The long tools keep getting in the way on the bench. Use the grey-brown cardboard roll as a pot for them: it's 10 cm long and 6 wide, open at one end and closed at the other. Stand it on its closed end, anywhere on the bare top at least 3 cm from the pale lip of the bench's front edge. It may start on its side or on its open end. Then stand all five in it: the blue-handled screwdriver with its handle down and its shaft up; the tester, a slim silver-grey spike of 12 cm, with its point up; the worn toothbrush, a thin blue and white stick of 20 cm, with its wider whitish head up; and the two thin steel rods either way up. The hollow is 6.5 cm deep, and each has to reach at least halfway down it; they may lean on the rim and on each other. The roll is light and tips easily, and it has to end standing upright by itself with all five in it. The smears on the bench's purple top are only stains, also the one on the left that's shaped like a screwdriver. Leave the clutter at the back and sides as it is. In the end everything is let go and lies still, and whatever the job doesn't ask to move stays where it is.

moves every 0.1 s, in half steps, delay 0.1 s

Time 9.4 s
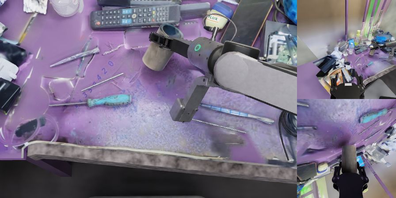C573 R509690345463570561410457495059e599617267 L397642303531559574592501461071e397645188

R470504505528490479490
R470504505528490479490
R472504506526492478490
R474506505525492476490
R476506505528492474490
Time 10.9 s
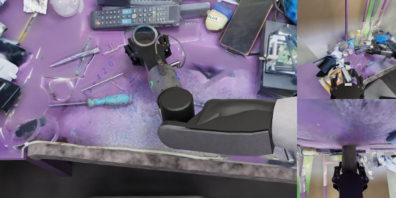C573 R499695348477550584404500473059e582622275 L397642303531559574592501461071e397645188

R502506501
R503506499
R503506499
R503506499
R501506498
R501506498
R503506499
R503506499
R501506498
R501506498
R501506498
R502506496
R502504496498502499514
R502504496498502499511
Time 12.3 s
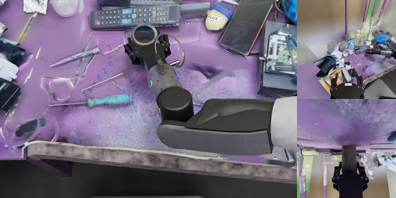C573 R499696348477550584403500474060e582622275 L397642303531559574592501461071e397645188

R502502496498500499508
R500494500
R507482483
R512472464
R518468449502494501500
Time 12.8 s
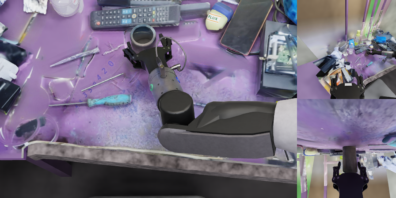C573 R500694344478551583403500474069e585621274 L397642303531559574592501461071e397645188

R525466443500490500500
R531470450500492500500
R534476453500488500500
R543486448500484500500
R547490452500486500500
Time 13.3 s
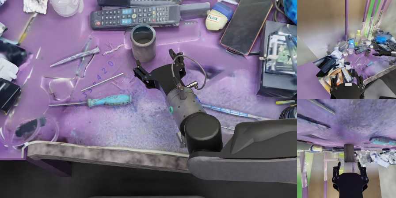C573 R507688330468551580407500463069e598615268 L397642303531559574592501461071e397645188

R549492453498486499500
R552492452500484500500
R552494456500486500500
R549492464500488500500
R540488471503488499500
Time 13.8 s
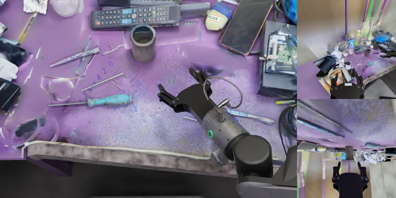C573 R517687319457551575413499451069e612610257 L397642303531559574592501461071e397645188

R535488477501490498500
R529490482500492500500
R522488487502494501500
R514494493
R511480494500494500500e519496464
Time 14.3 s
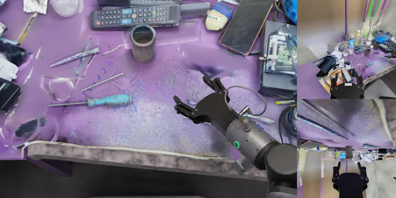C573 R524685313451551571417500444069e619605246 L397642303531559574592501461071e397645188

R513466490502490501500e525490450
R513474499
R507488503
R499494502
R499494502
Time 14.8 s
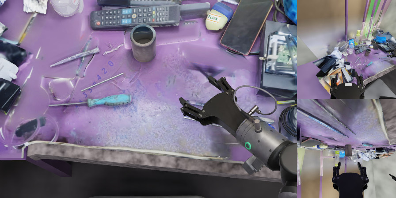C573 R526682311448550569420500440069e623604240 L397642303531559574592501461071e397645188

R499496502
R499496502
R499496502
R499496502
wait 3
L504502502e499500502
L510506506500504500500e500502506
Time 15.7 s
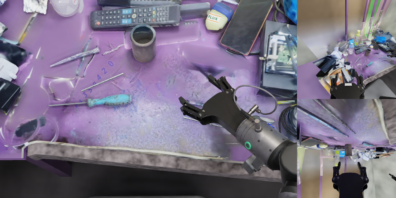C573 R526681312448550569420500440069e623604240 L397642303531559574592501461071e397645189

L522510515499508497500e498504514
L531514524500510496500e496506520
L543520528501514498500e497506524
L554524533499518497500e496508531
L563528536499520497500e495508539
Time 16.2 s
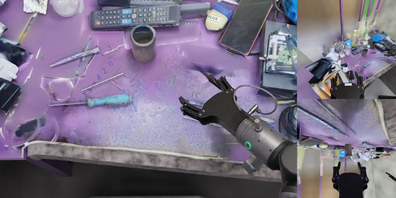C573 R526681312448550569420500440069e623604240 L405646308539559571588499453071e397646193

L572528540499524497500e494506543
L579532539499526497500e494504547
L585534536498528499500e493504549
L590538534497528501500e494502552
L594540529498530504500e493498553
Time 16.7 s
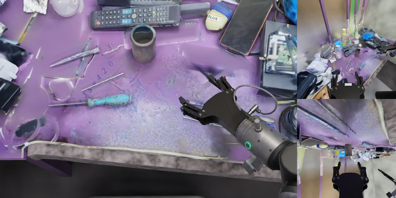C573 R526681312448550569420500440069e623604240 L427655318556560558573496432071e395648205

L593544525498532506500e493496553
L594546519497532507500e493492555
L590548513496532509500e493490555
L582552505495530511500e493486553
L575554500497530514500e494484552
